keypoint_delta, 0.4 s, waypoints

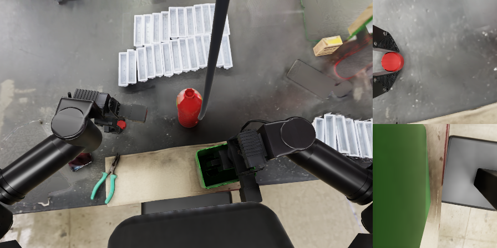R 86 818 60, -30 95 -7, -93 -31 -21, 48. L -238 840 208, 0 100 0, -14 0 -99, 32. Camera 855, 0 97 24, 100 0 0

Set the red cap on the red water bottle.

R499501498514505503486495497 L500500500505500532495500469
